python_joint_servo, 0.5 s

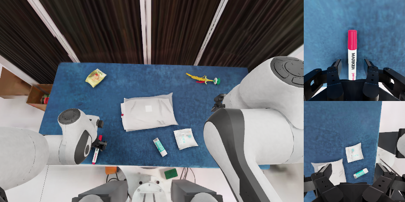R joints 0 -41 1 -154 0 112 46, 323 -243 313, -2 -1 -100, -100 -1 2, 85. L joints -3 5 3 -167 0 160 -37, 276 249 23, -21 0 -98, -15 -99 3, 44. Camera 193 -12 860, 36 -2 -93, -1 -100 1
right.servo_j([0.008, -0.722, 0.016, -2.694, 0.006, 1.952, 0.799])
right.gripper.move(0.085)
left.servo_j([-0.059, 0.090, 0.051, -2.917, 0.005, 2.790, -0.643])
left.gripper.move(0.044)

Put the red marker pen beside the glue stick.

left.servo_j([-0.058, 0.121, 0.048, -2.903, -0.019, 2.814, -0.623])
